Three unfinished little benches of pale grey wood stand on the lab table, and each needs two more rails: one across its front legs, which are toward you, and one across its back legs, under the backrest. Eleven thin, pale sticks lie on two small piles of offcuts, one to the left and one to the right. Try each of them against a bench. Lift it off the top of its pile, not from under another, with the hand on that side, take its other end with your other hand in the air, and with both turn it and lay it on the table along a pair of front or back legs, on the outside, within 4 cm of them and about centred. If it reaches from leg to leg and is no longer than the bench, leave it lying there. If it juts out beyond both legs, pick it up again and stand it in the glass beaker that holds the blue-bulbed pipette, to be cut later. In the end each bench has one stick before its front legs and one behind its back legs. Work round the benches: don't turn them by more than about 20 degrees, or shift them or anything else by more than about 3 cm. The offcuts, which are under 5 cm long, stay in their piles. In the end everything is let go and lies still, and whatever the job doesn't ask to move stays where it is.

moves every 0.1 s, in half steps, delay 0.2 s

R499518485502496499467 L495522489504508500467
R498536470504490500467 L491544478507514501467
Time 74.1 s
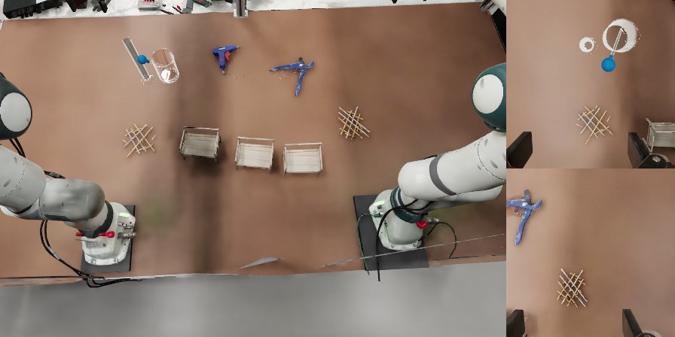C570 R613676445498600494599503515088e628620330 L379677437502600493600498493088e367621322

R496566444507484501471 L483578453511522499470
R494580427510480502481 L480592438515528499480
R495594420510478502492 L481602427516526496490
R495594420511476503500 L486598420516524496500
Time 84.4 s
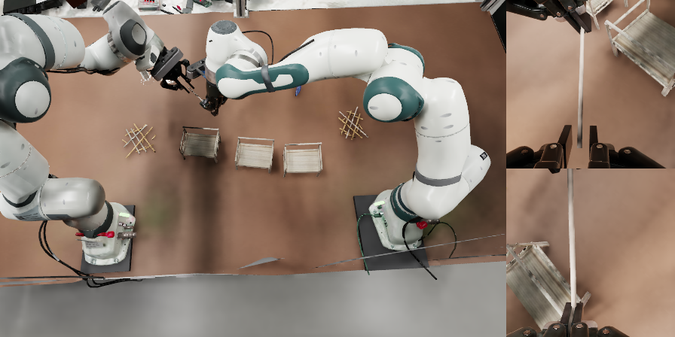C570 R463750394483597483570524567004e580653358 L439749419550584479430524433014e372627339

L503500501500500500487
L503500501500500500487
R504522500496484505496 L494522488496484505490
R507542501493468508496 L485544474490468507500
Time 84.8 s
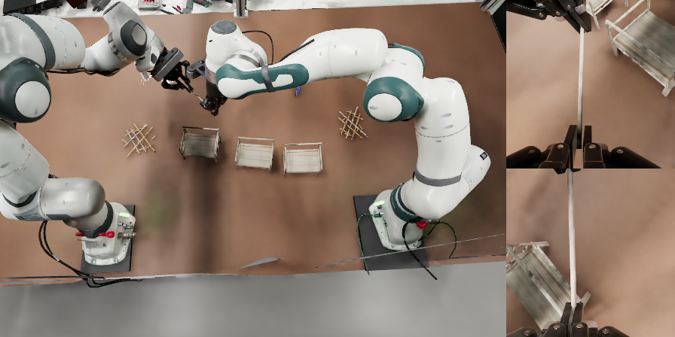C570 R463750394483597482568525569004e580655360 L439749419550584479431523431003e372627339

R508578503483448511496 L474578453488448511500
R508594503480434513496 L469594439484434513500
R504602503473432509496 L472606431483432511497
R500594500476440506496 L479604432482436509497
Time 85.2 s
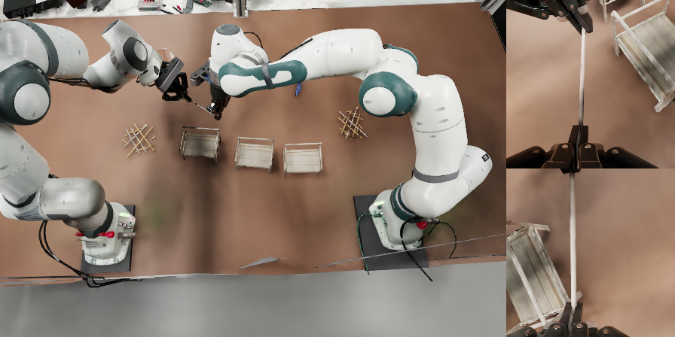C570 R465764395485593468539536585004e578665365 L435763410550586486458510410003e373627338

R496554502487464500496 L488560463490466503497
R493538490497484499496 L491548478499488503497
R498536483500488500496 L496550475497490499497
R497538477497492499496 L496552471498492501497
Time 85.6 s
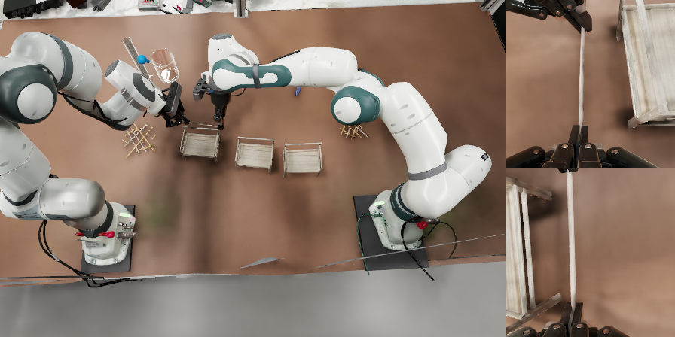C570 R466780394495589454511546588004e571688369 L432780399550586494487500401003e374629342

R494524488 L494536488
R497498499 L496508500
R498496496 L498506496
R497500495 L497510495
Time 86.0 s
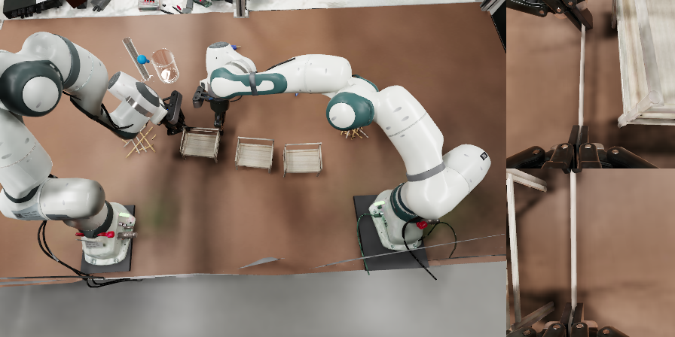C570 R465785391496588453510547588004e570691368 L432785396550587495489500401003e374632346

R497502495 L497512495
R497500495 L496510497
R500500500 L500500500
hold
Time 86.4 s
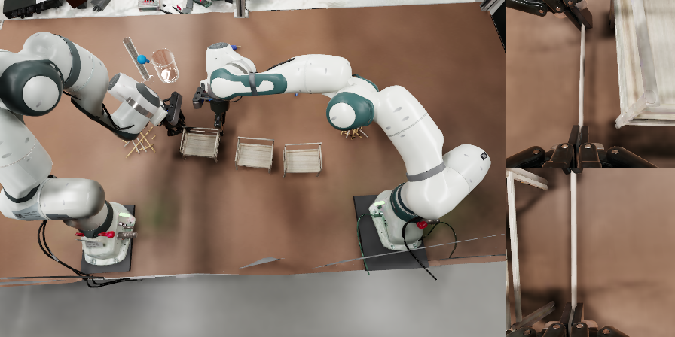C570 R465786391496588453510547588004e570691368 L432786395550587495489500401003e374632346

L501492506
L500492504
L499494503
R500502496 L500496500
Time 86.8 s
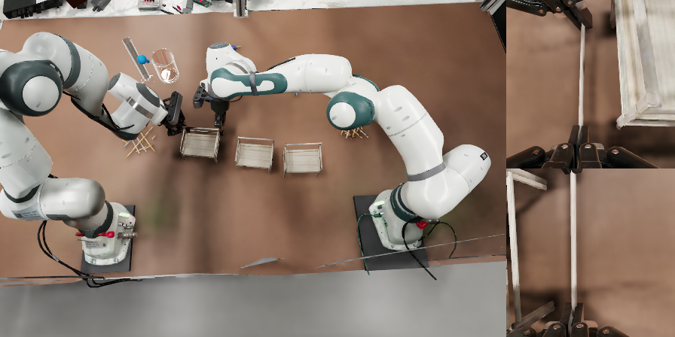C570 R465785391495588453510547588004e570691368 L432785396549587495489500401003e374632346

L501496502
L502496504
L502496504
R499498498 L502496504
R499496498 L502494504
R499496498500500500514 L501496502499500498514
R498498496500500500508 L501498502499500498513
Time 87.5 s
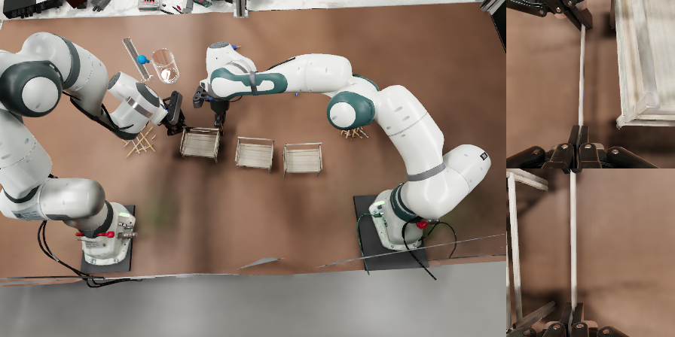C570 R465785391496588453510547588004e570691368 L432785396549587495489500401003e374631345

R499488503500500500506 L500500500500500500511
R502476517 L496506493
R509448527 L498504496
R513432529
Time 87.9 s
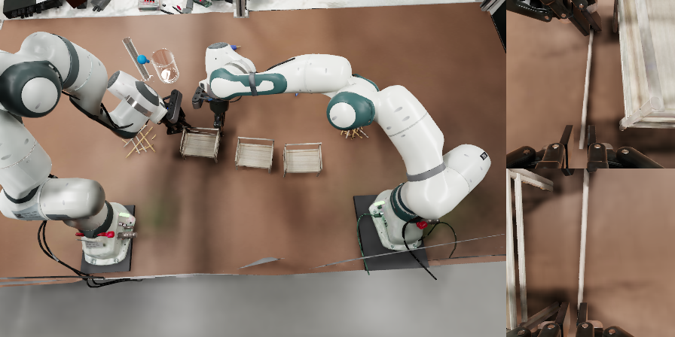C570 R465783391496588453509547588012e570689368 L432785396550587495489500401015e374631345

R523416524504502498500
R535414516506502499500
R536432504
R529452503504502500500
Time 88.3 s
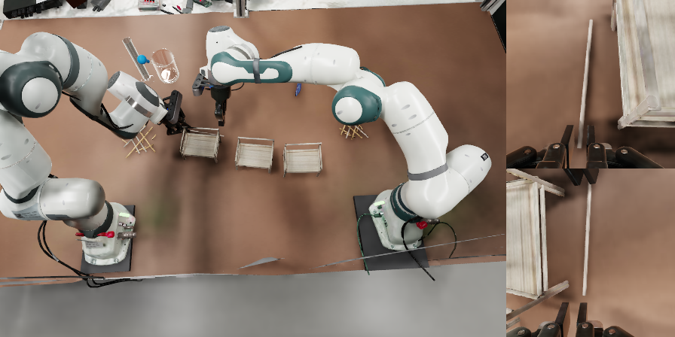C570 R469768396496589455509545589012e573681369 L432785396550587495489500401015e374631345

R511484503
hold
hold
R501500506
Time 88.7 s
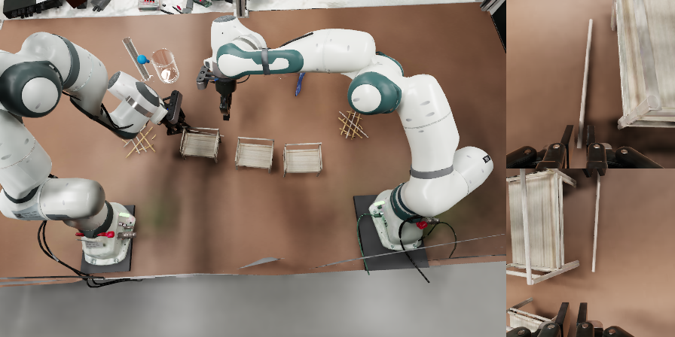C570 R473761396496590457510543590012e578671370 L432785396550587495489500401015e374631345

R501500506
hold
hold
hold
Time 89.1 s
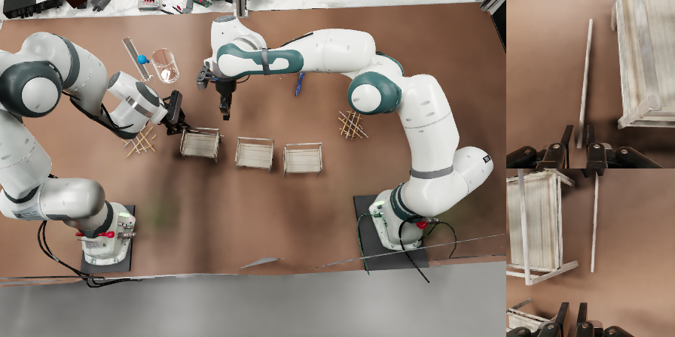C570 R473762396496590457510543590012e579670370 L432785396550587495489500401015e374631345

R511500503500510500500 L506504499500506500500
R522502504502522499500 L511508499499512498500
R552504505504544500500 L511508499499510498500
R569506503506562499500 L505504502499506498500
R587512503507574496500
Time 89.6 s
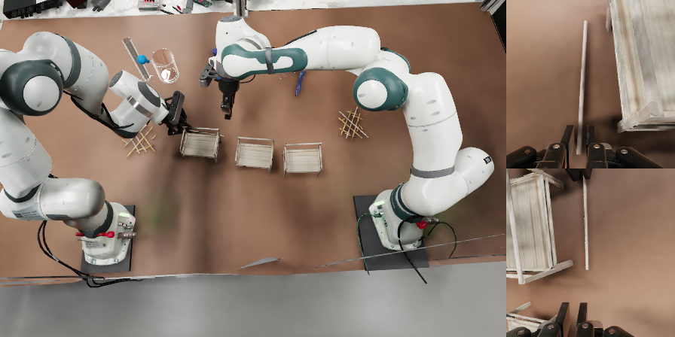C570 R477762398490591460526542587012e585662369 L433786396550586492484500401015e374632347

R589514504508578494500
R583512505507578492500 L500502500500500500484
R583510505507578492500 L499502498500500500484
R587510507504578491500 L499490498500500500488
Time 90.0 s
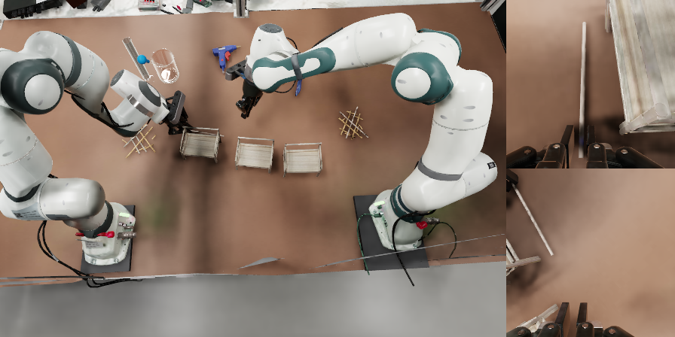C570 R494764400475594475573535559012e598643362 L434786396550586491482500402012e374632347

R587510507504578491500 L498476496
R585510508502578490500 L498460496
R585510508502578490500 L498452496
R586510510500578491500 L498454496
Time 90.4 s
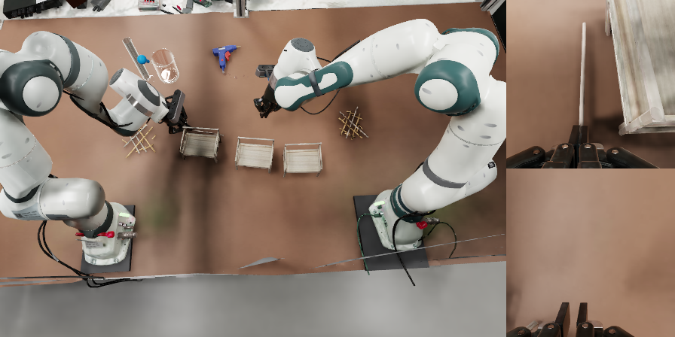C570 R515767402473596495596527500012e604631349 L434780396550586492483500402003e374630342

R586510510498580492500 L496456497
R589510511495578491500 L495452503499500503497
R589508511495578491500 L492448506500500504497
R587508512494580492500 L484436535502496517497
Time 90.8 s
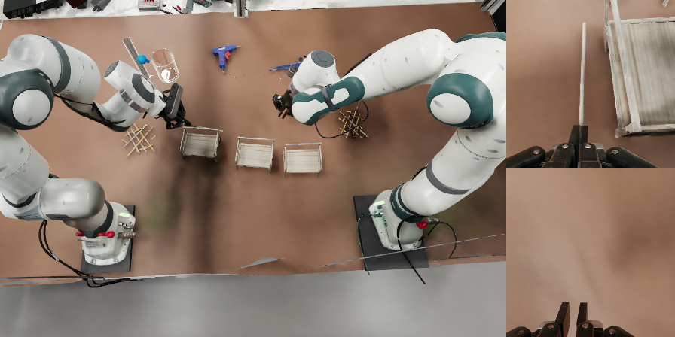C570 R533769404480598506580520444012e607626341 L433771397549587492483500402003e374625333

R585508508495580494500 L475426562502492526497
R586508510493578495500 L471420584504490534497
R589508511492580497500 L465426590501488538497
R588508509490580498500 L463430595500486540497
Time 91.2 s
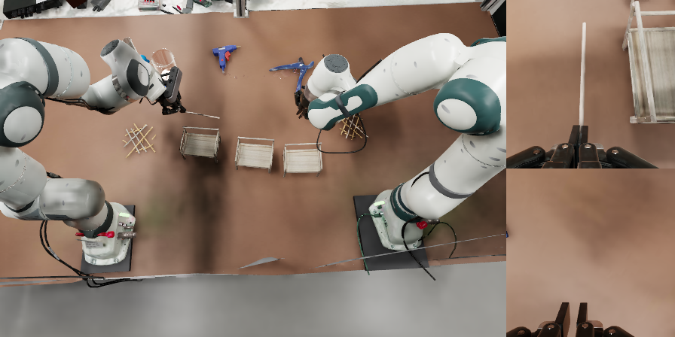C570 R549771406488599510541514410012e609624338 L430757409535594497488501401003e374623327

R585508508491578500500 L466426596500488540497
R584508507492578502500 L466428596500488540497
R585508508492580502500 L466428596500488540497
R583508509493578504500 L460422592498484548497
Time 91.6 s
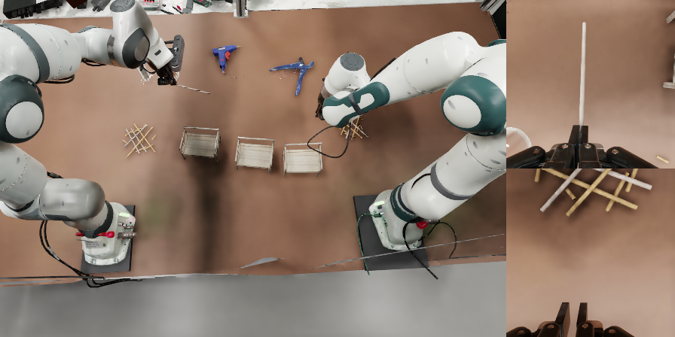C570 R568774407494599508481507402012e613623337 L422742429507600501497501400003e374624331

R579506509494574505500 L455418588497482555497
R561504505495556507500 L455416575492480564497
R543502505498540505500 L454422559491478565497
R517500503499520503500 L471452535494486541497
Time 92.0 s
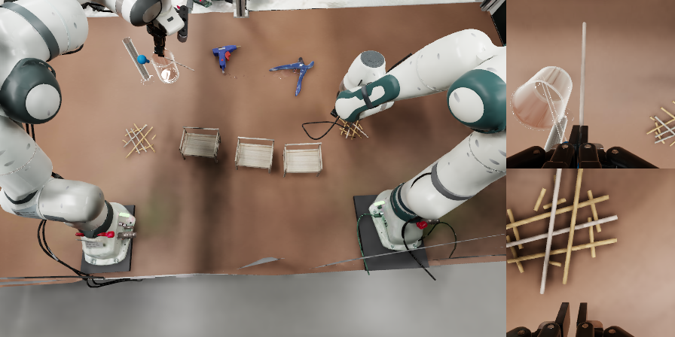C570 R585776409494600506431501428012e617622337 L411723448462593496512500401003e380634346

R504500500 L476454528492486538497
L457448522490484546497
L474452520490486541497
L496488518492490529497
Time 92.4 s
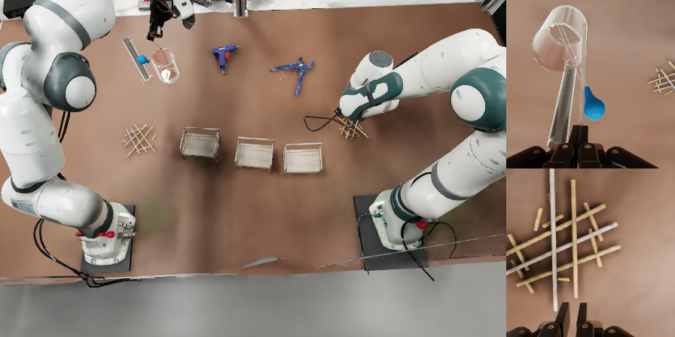C570 R587776409494600507427500431012e618622337 L403714453439578487521500402003e389647358

L479498515493490526497
L486528512493494517497
L507564505496498506497
L509572500
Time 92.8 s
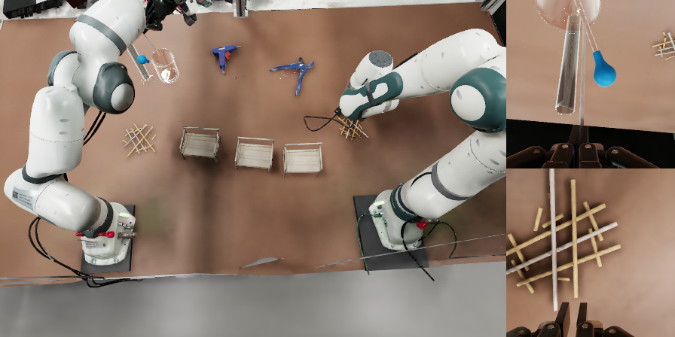C570 R587776409494600507427500431012e618622337 L401717457427565479528500404003e399664367

L504566500
L507572501
L511574499
L509570500
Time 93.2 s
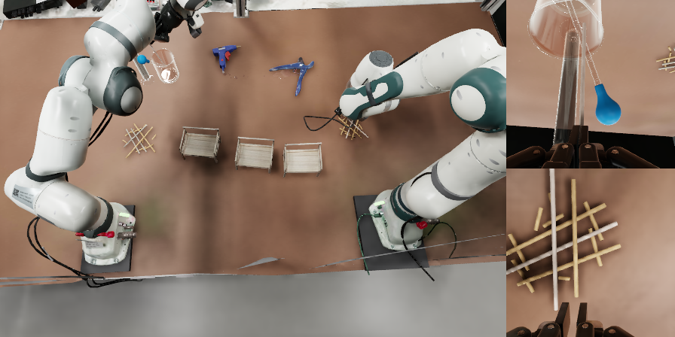C570 R587776409494600507427500431012e618622337 L403733457427564478528500404003e401671370

L509564500
L506548499
L504532500
L504508498
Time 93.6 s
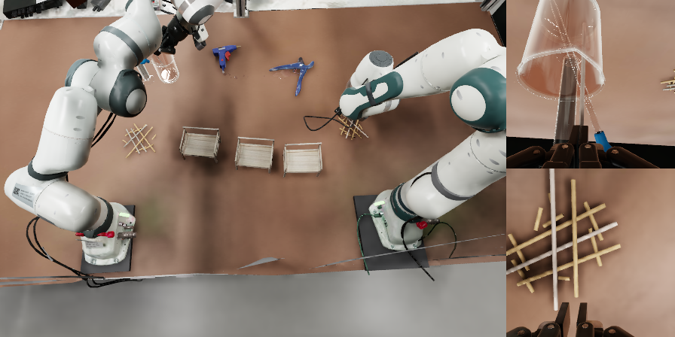C570 R587776409494600507427500431012e618622337 L404748457426564479528500404003e401676371

hold
hold
hold
hold
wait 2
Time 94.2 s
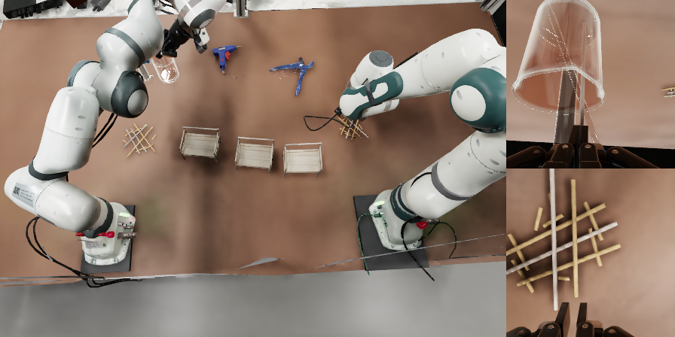C570 R587776409494600507427500431012e618622336 L404748457427565479528500404003e402677371

hold
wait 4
R508520494 L501502502500502500517
R516540487 L503502501500502500517
R514550488 L509490504501500502515
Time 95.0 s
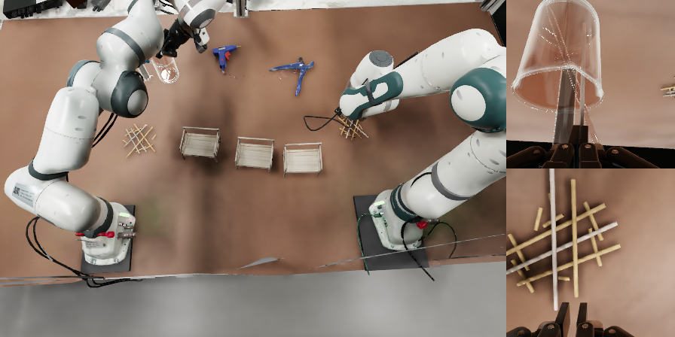C570 R587776409494600506427500431012e617623338 L404748457427565478528499404004e402677371

R506544495 L512478505501500502506
R498526501 L528458506500502500500
R500514504 L538444505501502497500
R499506503 L557450489503508489500
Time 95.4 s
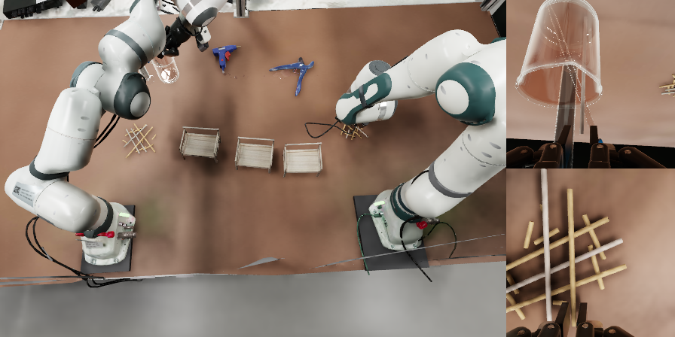C570 R589785407494600506427500431012e613625342 L408744458426565479527500404020e404677370

L567470473503514480500
R500504500500500500489 L577490448505520470500
R501502502500500500489 L581494439505522466500
R501490502500500500492 L586506436505524466500
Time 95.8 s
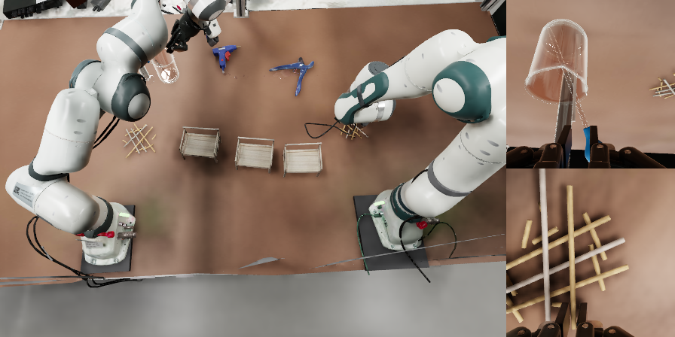C570 R589786407494600506427500431008e613626343 L422735453434574488517499402020e403666365

R500476500 L588508435503524467500
R499440498 L589504437502522465500
R500412496 L587500438500522464500
R492416479500476500497 L588500439497524463500
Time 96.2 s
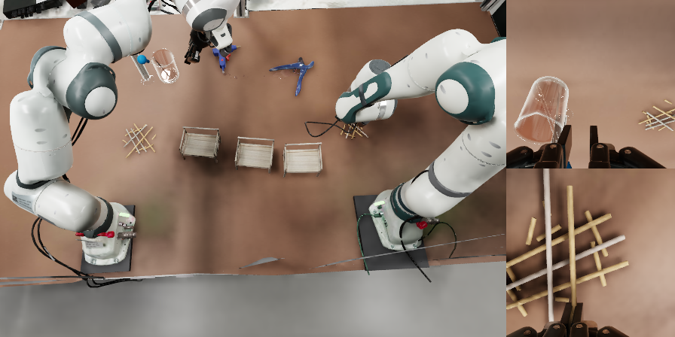C570 R589780408494600507427500431003e616624339 L442735439454589499500499400020e396645354

R487440466499454498497 L590502439495524464500
R474470453500434500497 L590502439495524464500
R467476447500418500497 L589504437493524465500
R463476440498412501497 L591504436492524466500
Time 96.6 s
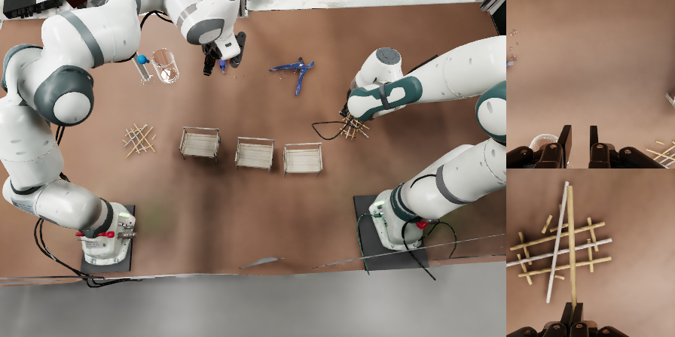C570 R585766402492600505453501411003e627619325 L461735426479598503481499402020e391636346

R463474440498412501497 L590506439490524467500
R465474444498412501497 L592506438490524467500
R466476443497412499497 L592506438487524466500
R465476444497412499497 L592506438485524467500
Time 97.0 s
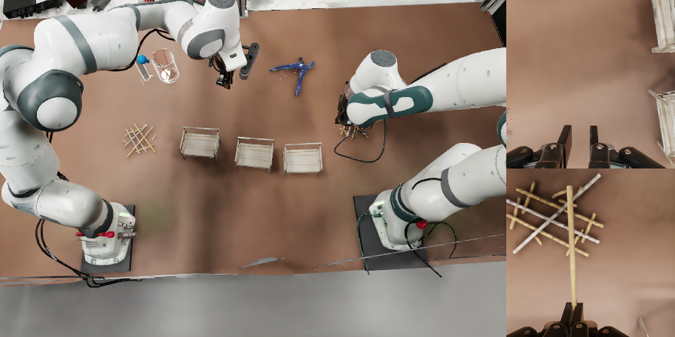C570 R577761390491600498521500402003e632618318 L481736413504600497464499407020e389633343

R462474443500410500497 L593506439484524468500
R465476444500410500497 L594508438482524469500
R466476443499412498497 L596506438480524470500
R466476443499412498497 L594502438478522471500
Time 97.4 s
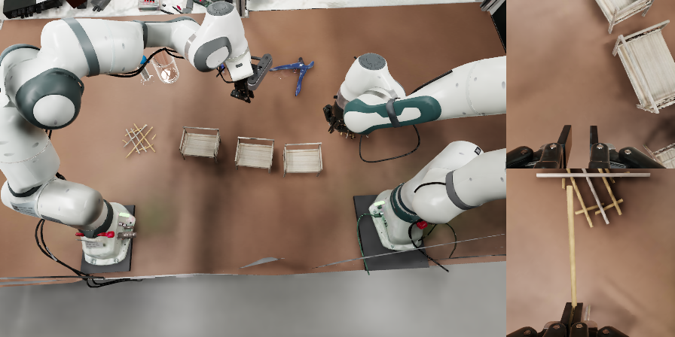C570 R569757378495600493579500439003e637618314 L500738399525595483447498415020e389636347

R465474444499412498497 L594502438478522471500
R465474444499412498497 L592502442479522472500
R466474446499412498497 L589502446478522475500
R467476447500414500497 L569500458482518482500
